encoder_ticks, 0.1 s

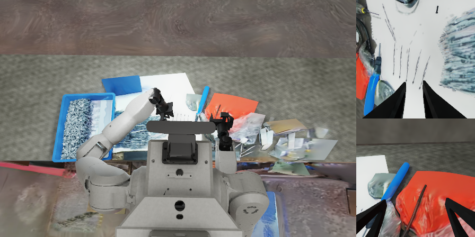R joints 31 -3 -2 126 -4 -27 0, 448 -236 138, 93 2 -38, 2 -100 -1, 89. L joints 24 34 -45 -102 -29 -45 83, 451 50 92, -18 -41 -90, -6 91 -40, 25. Camera -28 11 1285, 36 0 -93, 3 -100 1
2398,2009,2022,3477,1999,1737,2051,89,2317,2439,1541,884,1714,1532,2998,25

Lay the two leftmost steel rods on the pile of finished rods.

2400,2009,2021,3475,1998,1740,2052,89,2422,2387,1375,903,1544,1551,3114,25
